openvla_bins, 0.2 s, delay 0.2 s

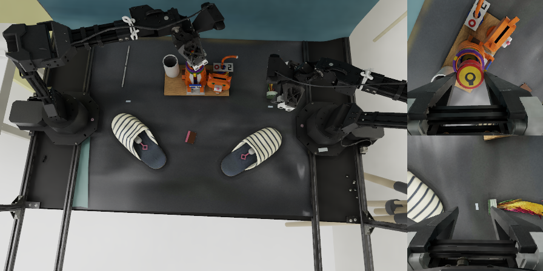R 238 -142 873, -37 17 91, 16 -96 24, 49. L -30 -259 834, 21 10 97, 50 85 -19, 41. Camera 943, 1 -23 -97

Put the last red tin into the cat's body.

128 128 128 128 128 128 195 128 128 128 128 128 128 114
